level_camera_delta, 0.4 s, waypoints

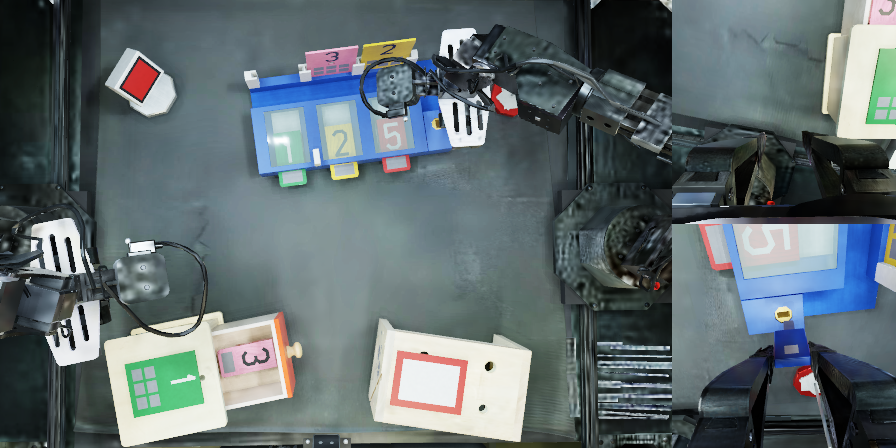R 181 744 203, 0 100 0, -5 0 100, 26. L -282 649 -46, 0 100 -1, 20 0 -98, 29. Camera 853, 2 100 5, 100 -2 0

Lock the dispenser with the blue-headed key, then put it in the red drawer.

R408437381497495522488 L500500500500500500501
